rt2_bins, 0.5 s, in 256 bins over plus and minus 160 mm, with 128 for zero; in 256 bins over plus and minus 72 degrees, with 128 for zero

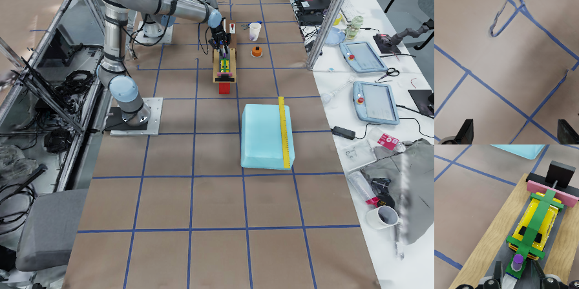R 475 -18 135, 29 -54 -79, -88 -48 0, 34. L 374 613 285, 0 0 -100, 62 -78 0, 87. Camera 434 -1117 997, 0 49 -87, 100 -1 -1

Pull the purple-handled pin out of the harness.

0 128 128 128 129 128 128 254 128 128 128 128 128 128 0
